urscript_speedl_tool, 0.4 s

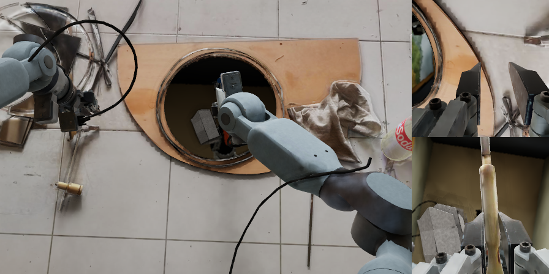R 52 1241 445, -8 92 39, 98 0 18, 14. L -277 1145 388, 22 98 1, -97 22 -5, 24. Camera 1331, 0 96 28, 100 0 0

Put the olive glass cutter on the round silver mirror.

speedl(in_tool([-0.020, -0.016, 0.132, 0.01, 0.00, 0.00]), a=5) # right
rq_move(255) # right
speedl(in_tool([0.000, 0.000, 0.000, 0.00, 0.00, 0.00]), a=5) # left
rq_move(192) # left
